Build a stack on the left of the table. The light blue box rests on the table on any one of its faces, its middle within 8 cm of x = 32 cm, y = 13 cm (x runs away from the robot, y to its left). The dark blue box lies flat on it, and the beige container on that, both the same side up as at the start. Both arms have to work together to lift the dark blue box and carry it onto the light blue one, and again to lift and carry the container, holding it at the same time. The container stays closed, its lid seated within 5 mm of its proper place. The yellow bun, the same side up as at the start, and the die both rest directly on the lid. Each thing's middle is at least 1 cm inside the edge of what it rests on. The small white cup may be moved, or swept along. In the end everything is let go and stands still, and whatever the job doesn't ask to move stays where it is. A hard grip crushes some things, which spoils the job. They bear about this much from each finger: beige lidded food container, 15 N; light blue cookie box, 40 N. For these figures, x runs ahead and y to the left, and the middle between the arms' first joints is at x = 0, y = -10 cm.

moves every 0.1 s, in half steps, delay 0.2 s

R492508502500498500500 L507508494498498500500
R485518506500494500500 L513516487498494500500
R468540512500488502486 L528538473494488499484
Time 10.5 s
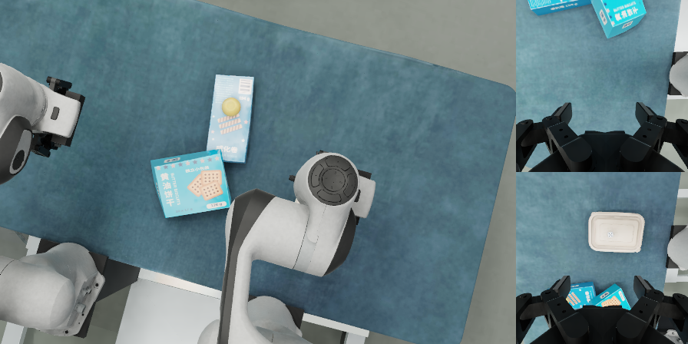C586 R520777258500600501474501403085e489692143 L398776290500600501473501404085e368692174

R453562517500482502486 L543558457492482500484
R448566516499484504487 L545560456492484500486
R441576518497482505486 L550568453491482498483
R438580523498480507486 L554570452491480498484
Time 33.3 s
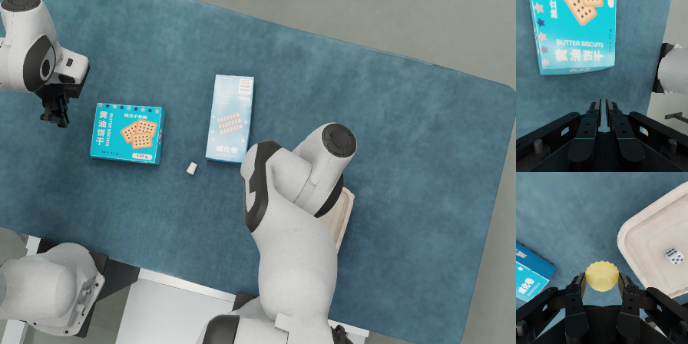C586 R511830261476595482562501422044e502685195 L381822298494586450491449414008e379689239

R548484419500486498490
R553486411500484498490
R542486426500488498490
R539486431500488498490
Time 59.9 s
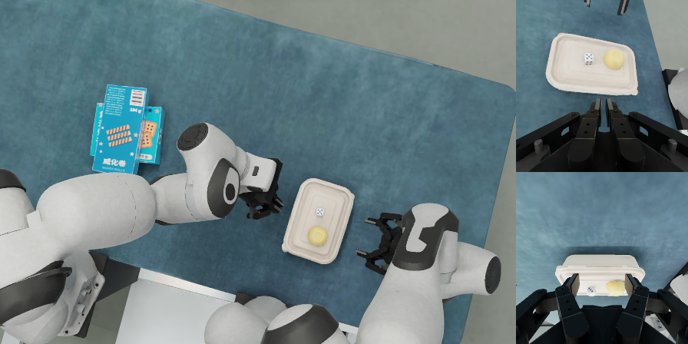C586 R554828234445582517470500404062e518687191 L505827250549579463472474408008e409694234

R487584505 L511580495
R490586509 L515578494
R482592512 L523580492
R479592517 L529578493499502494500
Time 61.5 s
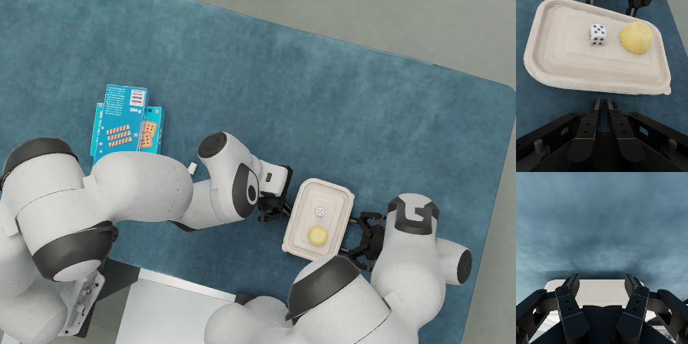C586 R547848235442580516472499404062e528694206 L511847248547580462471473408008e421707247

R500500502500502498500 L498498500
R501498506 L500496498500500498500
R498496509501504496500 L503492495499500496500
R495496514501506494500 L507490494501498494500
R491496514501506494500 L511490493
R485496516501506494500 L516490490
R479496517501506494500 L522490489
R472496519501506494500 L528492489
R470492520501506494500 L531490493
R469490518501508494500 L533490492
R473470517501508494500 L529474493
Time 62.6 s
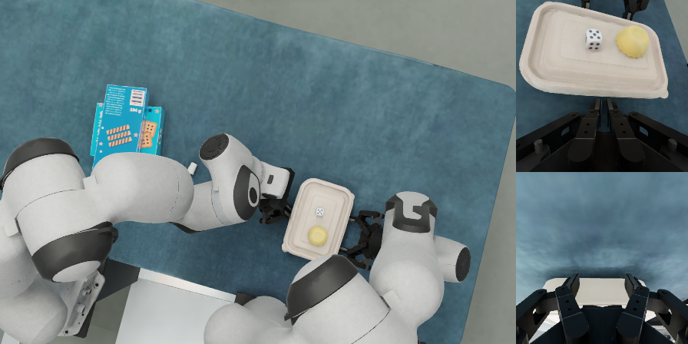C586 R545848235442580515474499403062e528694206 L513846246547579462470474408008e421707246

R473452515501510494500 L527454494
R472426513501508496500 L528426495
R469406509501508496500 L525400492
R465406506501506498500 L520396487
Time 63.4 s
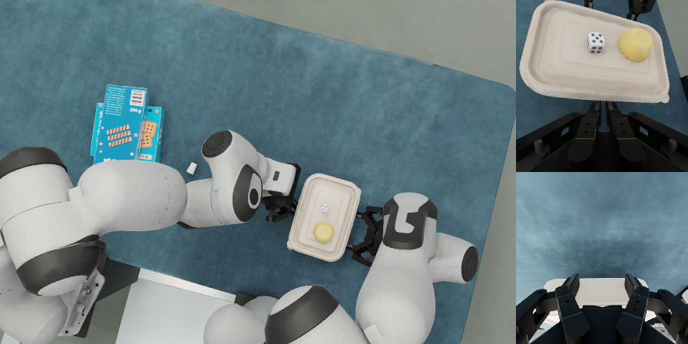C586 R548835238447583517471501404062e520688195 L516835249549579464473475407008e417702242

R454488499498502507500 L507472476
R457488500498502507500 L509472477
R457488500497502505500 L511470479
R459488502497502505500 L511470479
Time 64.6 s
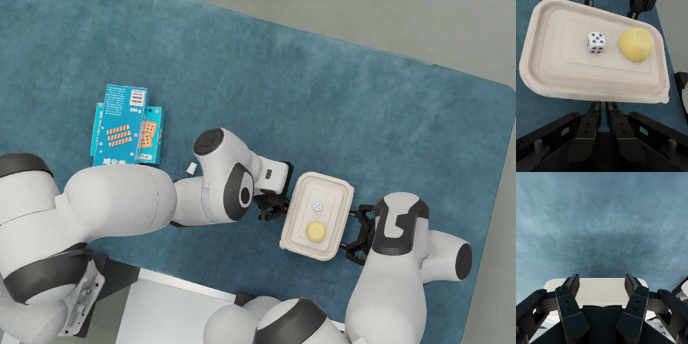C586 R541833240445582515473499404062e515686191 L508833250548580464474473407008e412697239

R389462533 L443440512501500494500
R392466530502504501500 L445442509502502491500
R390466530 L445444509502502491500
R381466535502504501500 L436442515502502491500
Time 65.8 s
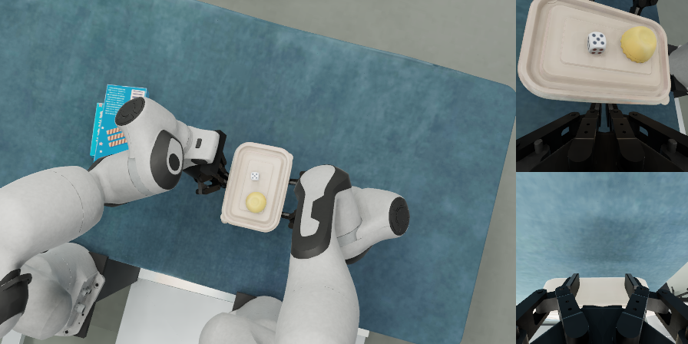C586 R507821256444582511479499402062e500683179 L474823265549581467481473406008e393687225

R400480522 L454454507502504489500
R397482525 L452456505502502489500
R395484525500504500500 L448458508502502491500
R386484531 L439458512502502491500
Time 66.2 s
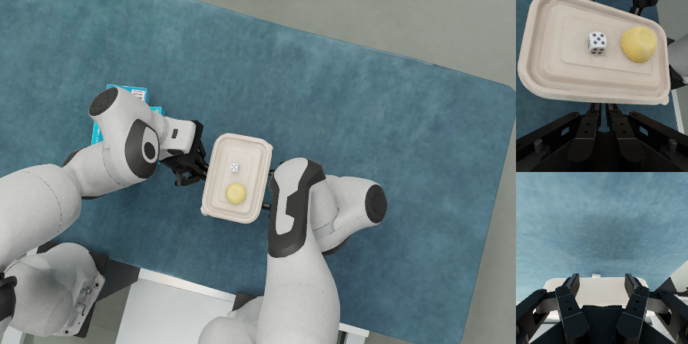C586 R496819261443582511481500402062e498683178 L463821269549581467482473406008e389685221

R401486526 L454460507502502489500
R398488528500502502500 L453462511502502489500
R396490531 L449464512502502489500
R388494537 L441464518502502489500
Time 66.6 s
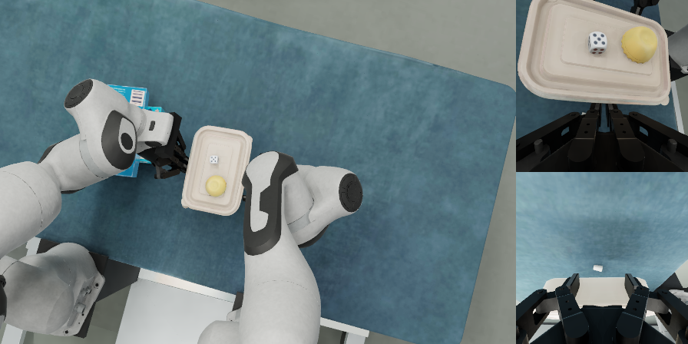C586 R485818265444582510482500402062e496683178 L452820273549581468484472405008e386684219

R403498531499502502500 L456466513502502489500
R401504532 L454466513502502489500
R397508535496502501500 L450468514504500489500
R390510539 L441466518504500489500
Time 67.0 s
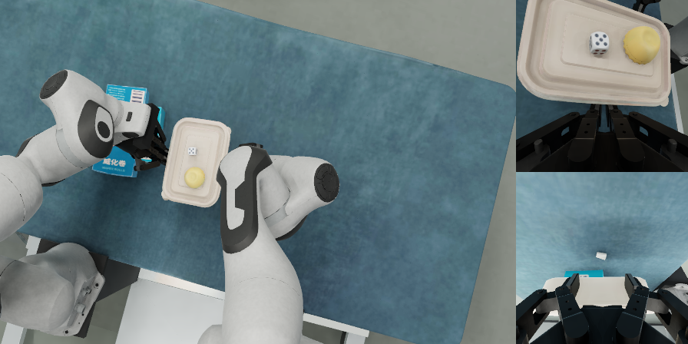C586 R474816270443582511484501401062e495684180 L441820277550581468485472405008e383684219

R403510531496502501500 L456466513504500489500
R401510532 L452466514504500489500
R399510534497502503500 L450466516504502489500
R390510539 L441466520504502489500
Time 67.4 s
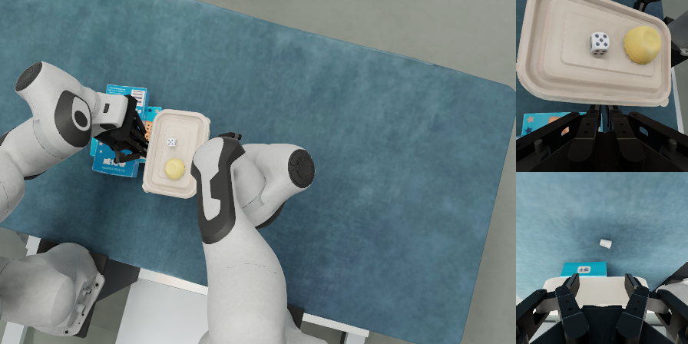C586 R463815275444582509486501401062e494684185 L430820282550581469487472405008e381684219

R405508533 L459466516504502489500
R404508535498504500500 L456466521503502487500
R402508538 L454468521503502487500
R393506542499504502500 L447468527502502489500
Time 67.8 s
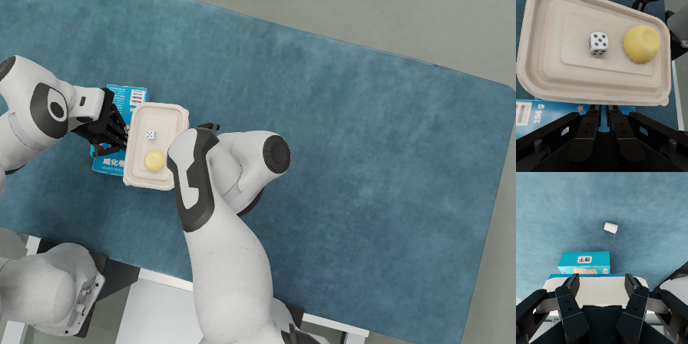C586 R452816280443582507488501401062e493685191 L418819285551581471489472405008e379684220

R406506535 L460472522502502489500
R404508537499506502500 L459478524502502489500
R400512538499506502500 L455486525501502487500
R402512538499506502500 L457490525499502488500
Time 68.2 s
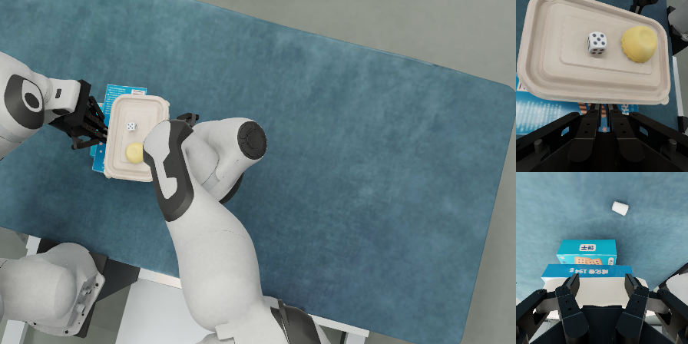C586 R441816285443582506490501400062e491686197 L407818290551581473491473404008e377684220

R404520537499506502500 L459504524499504488500
R411526533498506500500 L468512522499504488500
R430524527498506500500 L485514516497506488500
R447530519498508500500 L502520508497506488500
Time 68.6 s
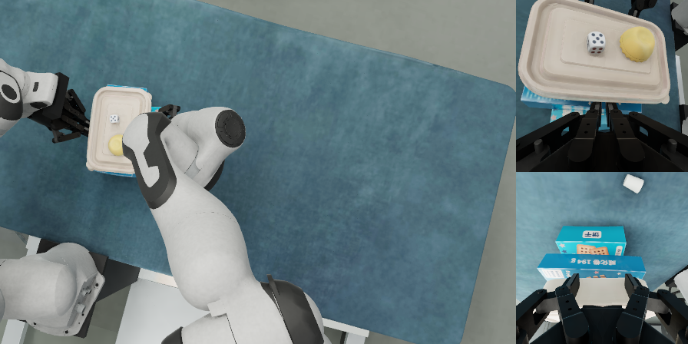C586 R431818289443582505492500400062e489688204 L397818294552581475493474404008e376685223

R458530514500508500500 L515522503498506490500
R465528510500508500500 L520522499500506490500
R467518510502508501500 L522516499502506489500
R470514511503508503500 L525514500502506489500
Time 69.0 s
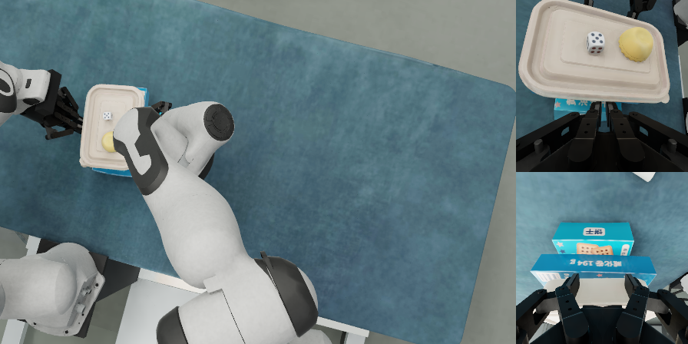C586 R427823290443582503492499400062e488691210 L394822295552581473493473404008e375686229

R470512511505508503500 L527512500504504489500
R472512511505508503500 L527516500504504489500
R472512511504508501500 L527518502504502489500
R474514510504508501500 L527518502504502489500
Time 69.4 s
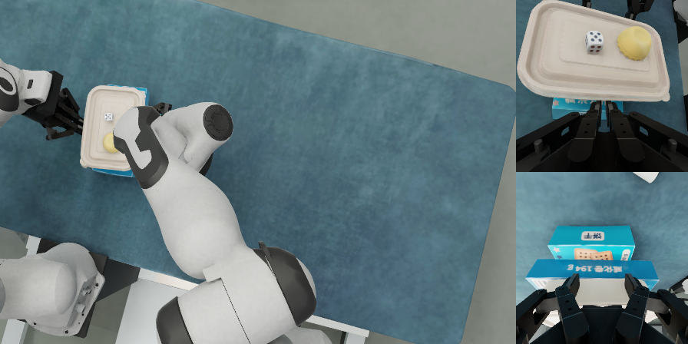C586 R427826290443582503492498400062e488692213 L393825295552581472491472404008e375686232

R476514510504508501500 L530518503504502489500
R478510509504508501500 L530512505504502489500
R480506509502506501500 L530506507504500489500
R481504509504506501500 L531502509505500488500
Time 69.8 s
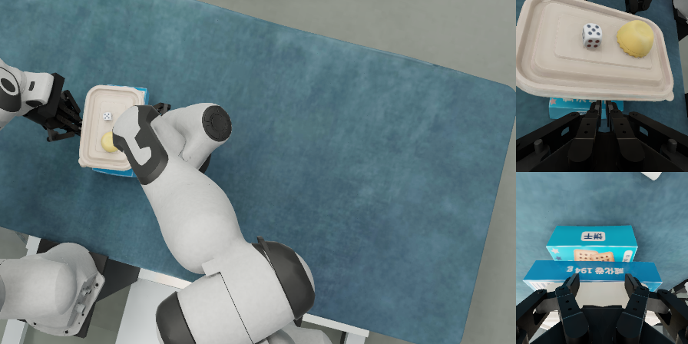C586 R426828291442582504492498400062e488693215 L393827294552581471490471405008e375687233

R483502506504506499500 L531500509505500488500
R483502506504506499500 L531498509505500488500
R483502506504508499500 L531498509505500488500
R483502506504508499500 L531498509505500488500
R483502506504508499500 L531498509505500488500
R483502506504508499500 L531498509505500488500
R482502504502506501500 L529498508504500491500
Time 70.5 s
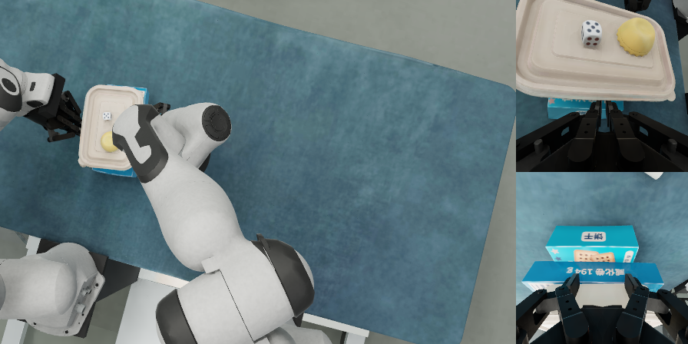C586 R426828291443582504492499400062e487693215 L393828294552580471490472405008e375687234

R481500505502506501500 L529498508504498491500
R482500504502506501500 L528498506504498491500
R482500504502506501500 L528498506502498491500
R488500503 L522498505502498491500
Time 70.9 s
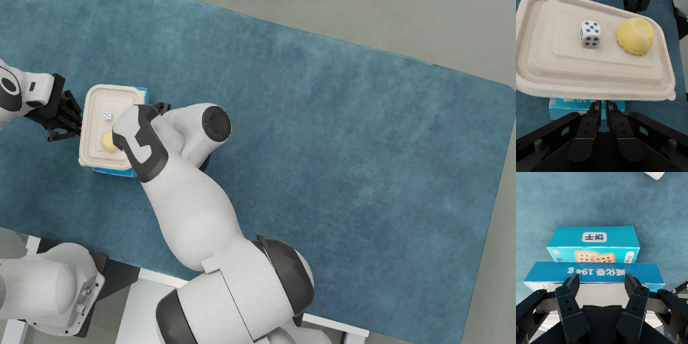C586 R426828291443582504491499400062e487693215 L393828294552580471490472404008e375687234

R494500501 L516498506502498491500
R510502498 L498498507502498491500
R525502494 L481496507502498491500
R543492490 L463488507502500491500
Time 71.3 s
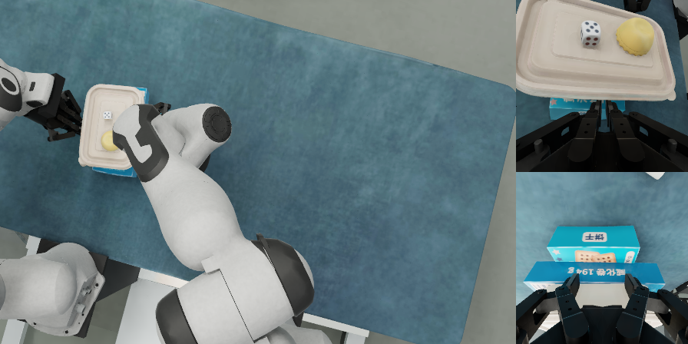C586 R426828291442582505491499400062e488693216 L393828294552580471490472404008e375687234

R561484488 L447480509502500491500
R572448485 L436448509502500493500
R577412479 L432420508502502493500
R576378476 L434388508503502495500
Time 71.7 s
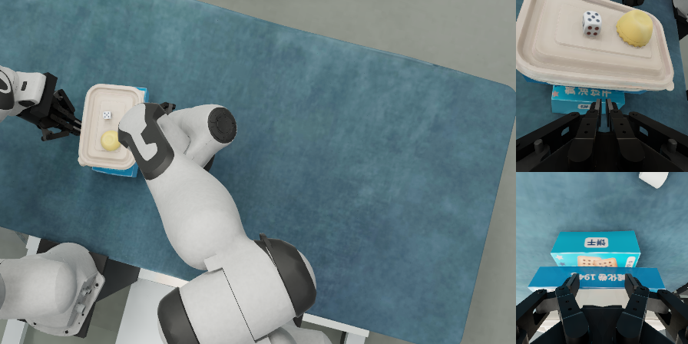C586 R429828292442581505490499401062e488692214 L388827295554580472490473404008e374687234

R575360470 L440362506503502495500
R563378464 L453370503
R553406463499504494500 L467390498
R538448462499504494500 L484428492
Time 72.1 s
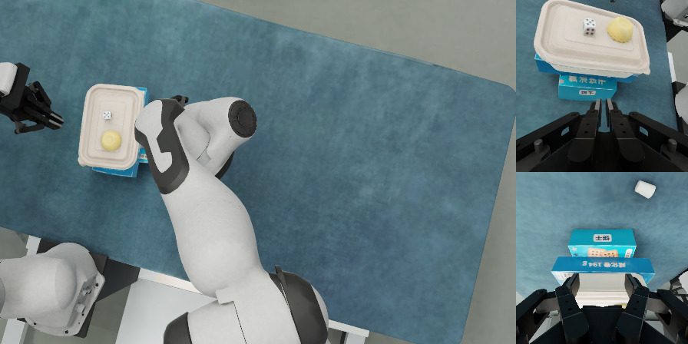C586 R438812293440580506490501400062e491688203 L377813297555578471488473405008e372686229

R529478466497504495500 L495458487
R524496470495502495500 L499478486
R523502474495502495500 L499484486
R521500476495502495500 L499484486
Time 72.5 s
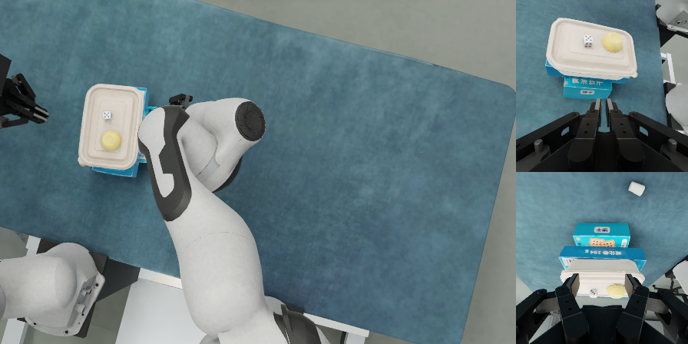C586 R440805292441580508490502401062e492685194 L375806298555579472489474404008e371685224

R522498480495504495500 L499484486
R520496481495504495500 L499484486
R520496481497504495500 L499484488
R520496481497504495500 L498486492
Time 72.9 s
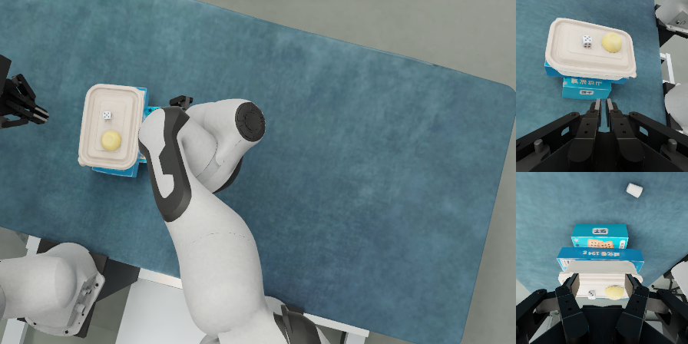C586 R440806291441580507490501400062e492685194 L376806297555578471488473404008e371685223

R520496481497504495500 L499488494
R520496481497504495500 L501494496
R520496481497504495500 L503498495
R520496481497504495500 L503502495
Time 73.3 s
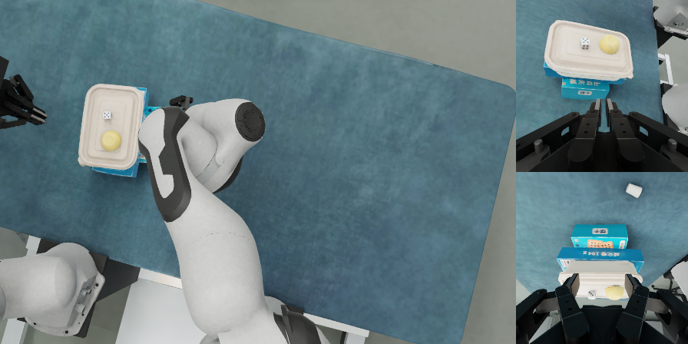C586 R440806291441580507490501400062e492685194 L375804297555578472489473404008e371685222

R519494483 L503502495
R515492486 L503502495
R510492491 L501502496
R503494495 L501502496
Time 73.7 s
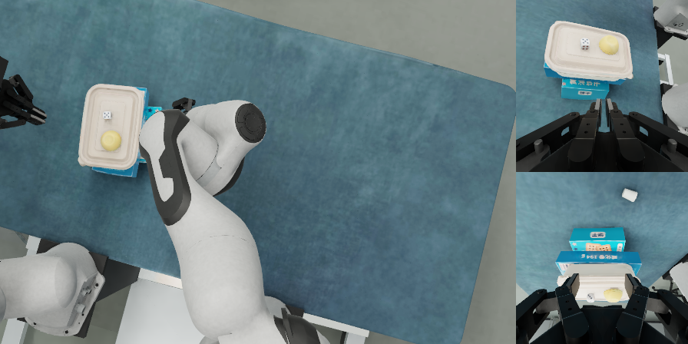C586 R443806289443582506489500401062e492685192 L375804297555578472489473404008e371685222

L501502498
hold
R496504501
R496504501
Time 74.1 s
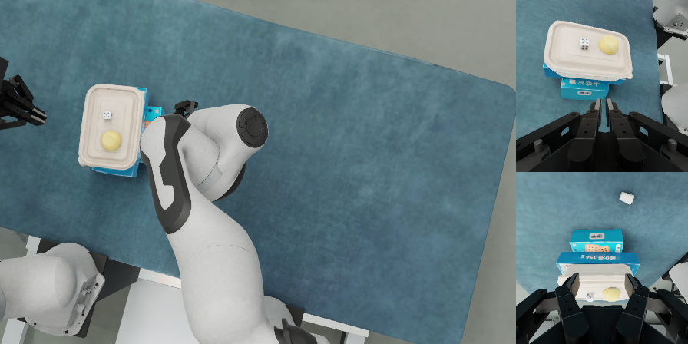C586 R443805288443582507488501401062e492684190 L375804297555578472489473404008e371684222

R497504503
R497504503
R497504503
R497504503
R497504503
R497504503
R497504503
R497504505
R497504505
R497504505
R497504505
R497504505
